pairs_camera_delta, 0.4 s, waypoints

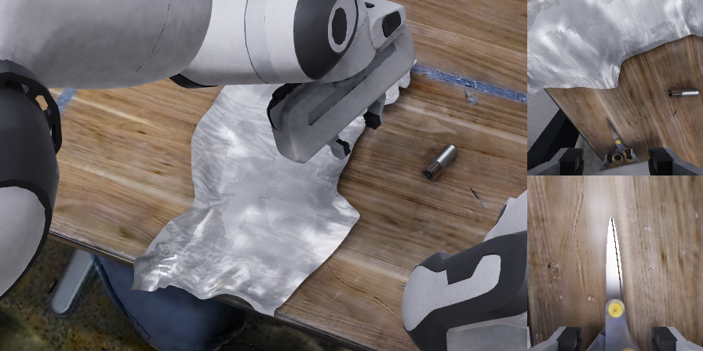R 282 166 861, 0 48 88, 45 -79 43, 50. L 111 -51 792, 30 69 65, 71 -62 33, 45. Camera 889, 0 -47 -88

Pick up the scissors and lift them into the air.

R: position x=-3 y=+6 z=+13 rotation rx=+0.2 ry=+0.1 rz=-0.1 grip=+1 | L: position x=+1 y=-1 z=+0 rotation rx=+0.1 ry=+0.0 rz=-0.1 grip=-1
